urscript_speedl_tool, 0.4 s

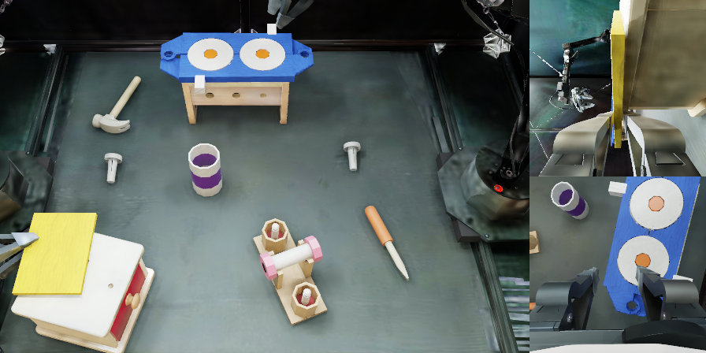R 34 602 737, -31 92 -23, -24 16 96, 38. L -351 740 360, 93 1 37, -1 100 -1, 8. Camera 857, 2 84 55, 100 -2 0

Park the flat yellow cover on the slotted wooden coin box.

speedl(in_tool([-0.045, 0.019, 0.007, -0.01, -0.19, -1.02]), a=5) # right
rq_move(103) # right
speedl(in_tool([0.000, 0.000, 0.000, 0.00, 0.00, 0.00]), a=5) # left
rq_move(255) # left
